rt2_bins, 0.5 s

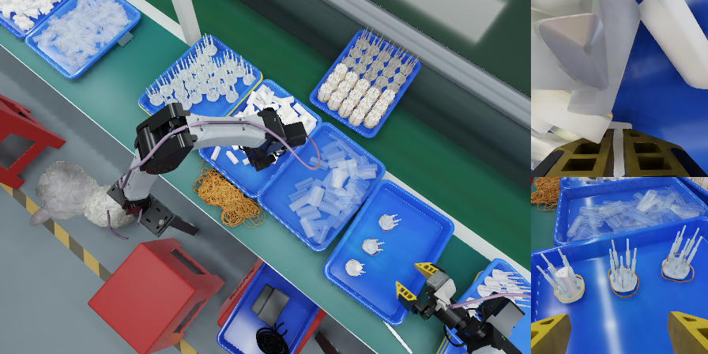R 290 -288 122, 19 88 -43, 98 -22 -1, 62. L 319 227 26, -2 24 -97, -40 -89 -21, 5. Camera 92 3 947, 21 16 -96, 62 -78 0

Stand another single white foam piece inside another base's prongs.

0 128 128 128 128 128 128 86 129 123 144 114 119 120 244
